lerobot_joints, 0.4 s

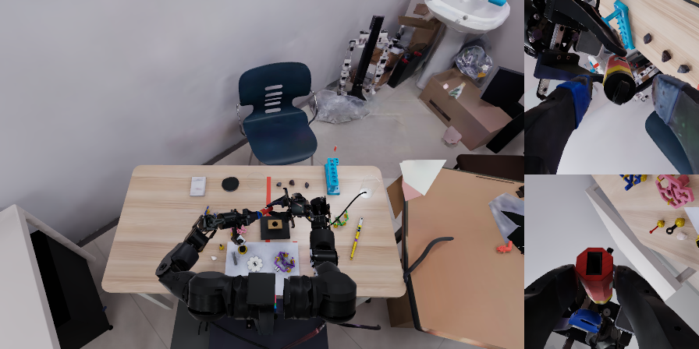R joints 41 3 2 35 75 -21 -79, 374 7 170, 13 92 -37, -62 -21 -76, 22. L joints -29 -42 47 75 75 17 -41, 340 51 184, 34 -85 -41, 26 50 -83, 42. Camera -139 9 1249, 53 2 -85, 1 -100 -2
{"right_j1.pos": 41.0, "right_j2.pos": 2.7, "right_j3.pos": 2.1, "right_j4.pos": 34.5, "right_j5.pos": 75.4, "right_j6.pos": -21.4, "right_j7.pos": -79.4, "right_grip.pos": 24, "left_j1.pos": -29.2, "left_j2.pos": -41.9, "left_j3.pos": 46.5, "left_j4.pos": 74.6, "left_j5.pos": 74.9, "left_j6.pos": 16.6, "left_j7.pos": -40.9, "left_grip.pos": 47}

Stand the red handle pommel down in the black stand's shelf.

{"right_j1.pos": 38.9, "right_j2.pos": 2.6, "right_j3.pos": 1.5, "right_j4.pos": 39.8, "right_j5.pos": 73.8, "right_j6.pos": -22.5, "right_j7.pos": -78.2, "right_grip.pos": 0, "left_j1.pos": -27.5, "left_j2.pos": -47.4, "left_j3.pos": 45.2, "left_j4.pos": 78.1, "left_j5.pos": 71.8, "left_j6.pos": 17.4, "left_j7.pos": -42.1, "left_grip.pos": 47}
